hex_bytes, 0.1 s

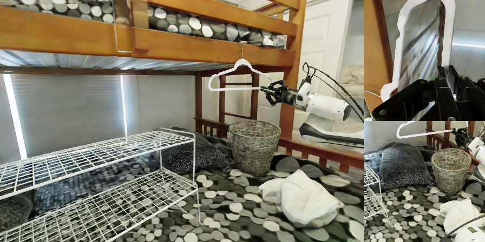R 415 40 924, -66 -27 70, -15 96 23, 11. Camera 545, 0 21 98, 100 2 0

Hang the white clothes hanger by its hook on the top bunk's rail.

7FA8008058097FC807FF3
